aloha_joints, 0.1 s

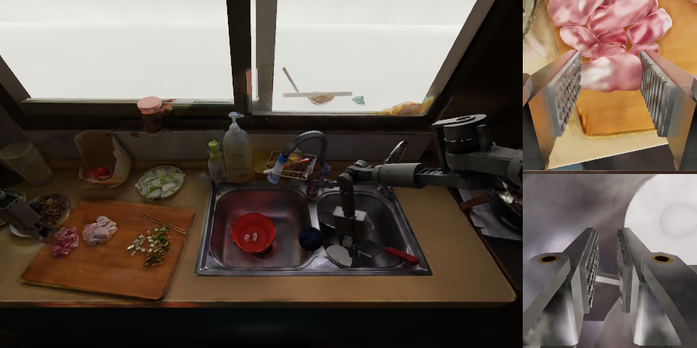R joints -33 86 2 -33 83 71 -109, 457 -334 131, -22 -28 -93, 49 80 -36, 12. L joints 67 67 -94 -72 -38 96 11, 442 662 257, -1 0 -100, -28 -96 0, 36. Torso joints 207. Base. Camera 61 -3 959, 68 0 -73, 0 -100 1
[1.174, 1.172, -1.642, -1.251, -0.671, 1.681, 0.195, 0.45, -0.569, 1.494, 0.037, -0.569, 1.443, 1.230, -1.904, 0.15, 0.207, 0.000, 0.000, 0.000]

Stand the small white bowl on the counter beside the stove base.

[1.174, 1.172, -1.642, -1.251, -0.671, 1.681, 0.195, 0.37, -0.575, 1.504, 0.040, -0.550, 1.440, 1.225, -1.913, 0.17, 0.207, 0.000, 0.000, 0.000]
